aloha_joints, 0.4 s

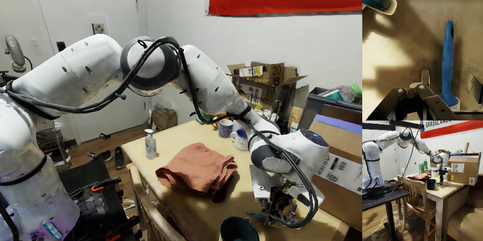R joints -6 60 -31 -82 36 126 -3, 598 -346 17, -6 6 -100, 74 68 0, 47. Camera 124 -474 597, 51 71 -48, 82 -57 3
[-0.111, 1.039, -0.548, -1.427, 0.631, 2.202, -0.049, 0.56]

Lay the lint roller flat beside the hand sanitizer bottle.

[-0.106, 1.030, -0.549, -1.444, 0.632, 2.208, -0.053, 0.04]
